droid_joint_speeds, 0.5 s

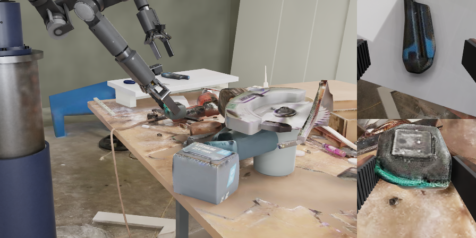R joints -14 99 -21 -105 38 98 123, 394 -106 84, 64 -2 -77, -3 -100 1, 61. L joints -129 -65 115 -88 -55 90 37, 626 372 158, 23 -43 -87, -89 -45 -2, 74. Camera -109 -1064 348, 47 84 -26, 88 -48 0

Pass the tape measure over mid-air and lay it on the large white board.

[0.04, 0.04, 0.13, 0.03, 0.07, 0.06, -0.09, 0.73, 0.00, 0.00, 0.00, 0.00, 0.00, 0.00, 0.00, 0.00]
